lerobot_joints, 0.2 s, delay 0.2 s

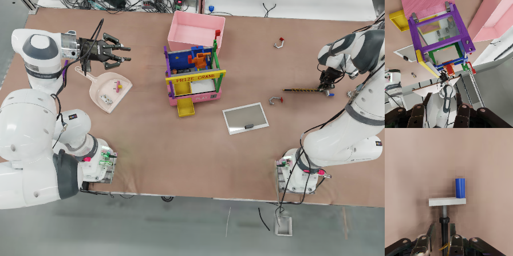R joints 1 24 -22 -130 7 143 63, 441 -719 25, -21 -2 -98, -98 -4 21, 22. L joints 27 -60 -25 -165 -87 94 -52, 330 296 402, 25 -87 -43, 95 13 30, 33. Camera -207 10 1090, 32 1 -95, 5 -100 1
{"right_j1.pos": 0.7, "right_j2.pos": 24.2, "right_j3.pos": -21.6, "right_j4.pos": -130.5, "right_j5.pos": 6.7, "right_j6.pos": 142.8, "right_j7.pos": 63.3, "right_grip.pos": 26, "left_j1.pos": 26.6, "left_j2.pos": -60.1, "left_j3.pos": -25.4, "left_j4.pos": -165.3, "left_j5.pos": -86.7, "left_j6.pos": 93.9, "left_j7.pos": -51.9, "left_grip.pos": 40}

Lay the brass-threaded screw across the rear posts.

{"right_j1.pos": 0.9, "right_j2.pos": 24.7, "right_j3.pos": -21.7, "right_j4.pos": -131.0, "right_j5.pos": 7.4, "right_j6.pos": 143.7, "right_j7.pos": 63.0, "right_grip.pos": 26, "left_j1.pos": 26.6, "left_j2.pos": -60.1, "left_j3.pos": -25.4, "left_j4.pos": -165.3, "left_j5.pos": -86.7, "left_j6.pos": 93.9, "left_j7.pos": -51.9, "left_grip.pos": 40}
